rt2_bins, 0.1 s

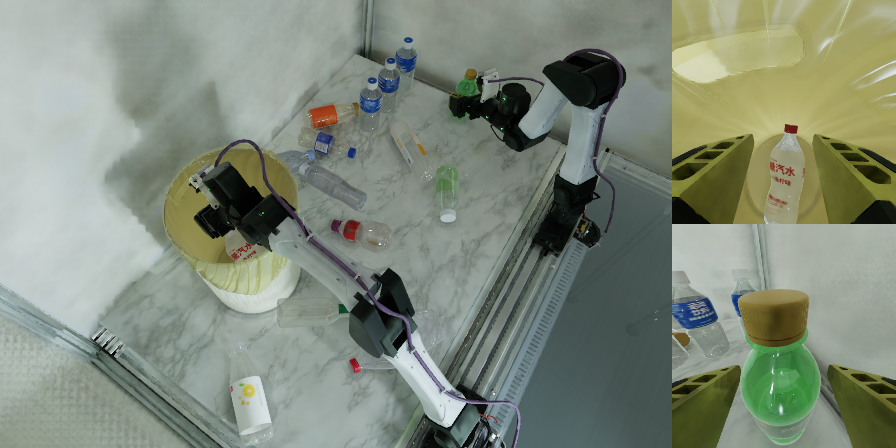R 382 -503 92, 88 -45 -18, -46 -89 0, 86. L 630 231 220, 76 -11 -65, -12 -99 2, 57. Camera 128 518 1029, 29 -42 -86, -83 -56 -1

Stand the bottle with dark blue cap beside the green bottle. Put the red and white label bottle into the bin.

0 125 128 133 127 126 128 17 126 128 141 128 123 127 96
